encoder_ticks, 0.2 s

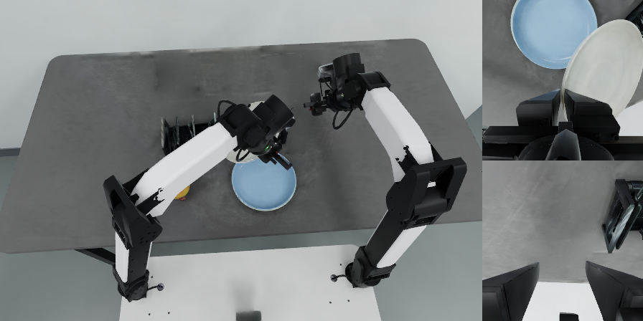R joints 8 104 94 -51 1 2, 445 -238 175, 49 6 -87, -12 99 0, 50. L joints -54 112 116 -69 -7 -2, 292 -57 204, 33 -27 -90, 75 66 8, 5. Camera -87 28 859, 47 -2 -88, -4 -100 0
2139,3227,3123,1465,2064,2066,50,1429,3326,3365,1265,1972,2024,5

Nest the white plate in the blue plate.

2139,3227,3123,1465,2064,2066,50,1369,3354,3368,1211,1896,2033,0
